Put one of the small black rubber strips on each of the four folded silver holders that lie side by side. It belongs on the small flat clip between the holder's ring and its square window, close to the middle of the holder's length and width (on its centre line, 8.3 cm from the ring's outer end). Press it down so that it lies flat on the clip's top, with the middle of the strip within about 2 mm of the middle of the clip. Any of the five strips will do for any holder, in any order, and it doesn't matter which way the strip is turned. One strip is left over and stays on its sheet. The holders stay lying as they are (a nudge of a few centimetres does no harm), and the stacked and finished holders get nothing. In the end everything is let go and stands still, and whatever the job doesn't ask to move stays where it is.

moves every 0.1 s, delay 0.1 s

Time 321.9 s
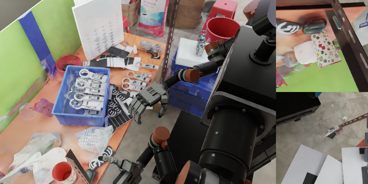C554 R519749399507598484600493504090e621715471 L459719313416533542467530410145e532716287

hold
hold
hold
hold
hold
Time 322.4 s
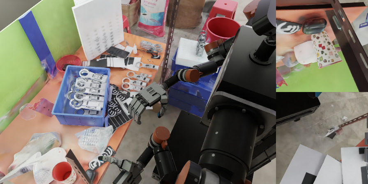C554 R519749399507598484600493505090e620715471 L459719313416533542467530410145e532716287

hold
R501500500
R502501501
hold
R500501500
R499501499
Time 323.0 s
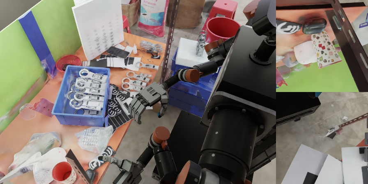C554 R520749399507598484600493504090e620715471 L459719313416533542467530410145e532716287

R499500499
R499500498
hold
R499500499
R498500499
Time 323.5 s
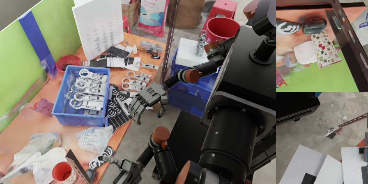C554 R519749399507598484600493504090e620715471 L459719313416533542467530410145e532716287

R498500499
hold
hold
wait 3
R499500499
R498500498
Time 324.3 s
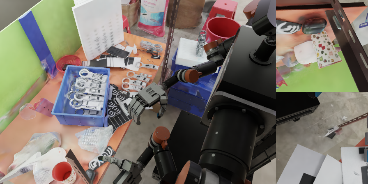C554 R518749398507598484600493504089e619714471 L459719313416533542467530410145e532716287

hold
R499500499
R498500499
R498500499
R498500498
